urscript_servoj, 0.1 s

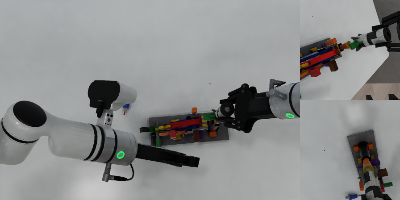R joints 53 59 -148 -102 100 39 -211, 319 -101 188, 12 49 -86, -97 24 0, 29. L joints -69 -66 1 -99 -9 -23 48, 227 -12 199, -12 -75 -65, -29 -60 75, 31. Camera 168 60 929, 24 -1 -97, -6 -100 0
servoj([0.9258, 1.0309, -2.5845, -1.7820, 1.7519, 0.6755, -3.6840]) # right
rq_move(137) # right
servoj([-1.2067, -1.1590, 0.0153, -1.7296, -0.1506, -0.4029, 0.8412]) # left
rq_move(129) # left

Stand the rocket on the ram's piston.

servoj([0.9063, 1.0740, -2.6085, -1.7507, 1.7206, 0.6514, -3.6957]) # right
rq_move(255) # right
servoj([-1.1471, -1.0727, 0.0087, -1.9272, -0.1048, -0.0688, 0.9204]) # left
rq_move(125) # left
